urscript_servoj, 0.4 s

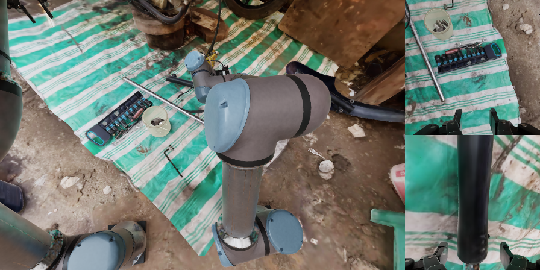R joints 95 -55 98 -140 -123 -237, 658 -208 52, 16 -54 -83, 84 -37 40, 71. L joints 90 -65 42 -67 -90 -29, 640 400 451, 1 1 -100, -50 86 0, 40. Camera 82 11 766, 41 -11 -91, -11 -99 7
servoj([1.6663, -0.9623, 1.7043, -2.4510, -2.1499, -4.1374]) # right
rq_move(47) # right
servoj([1.5793, -1.1380, 0.7407, -1.1730, -1.5681, -0.5067]) # left
rq_move(137) # left

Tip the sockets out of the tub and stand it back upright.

servoj([1.6388, -1.0702, 1.6864, -2.3243, -2.1212, -4.1313]) # right
rq_move(46) # right
rq_move(138) # left
